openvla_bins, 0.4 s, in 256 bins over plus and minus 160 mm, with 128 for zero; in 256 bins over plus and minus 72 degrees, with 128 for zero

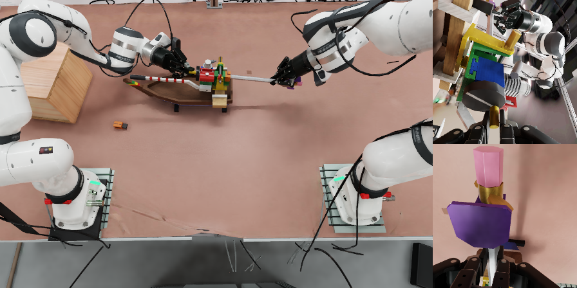R 231 -257 1060, -63 26 73, -2 94 -35, 17. L -100 -281 1008, 80 47 -38, 11 -73 -67, 16. Camera 1027, 0 -37 -93

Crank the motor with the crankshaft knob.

128 128 128 128 128 128 1 128 128 128 128 128 128 45
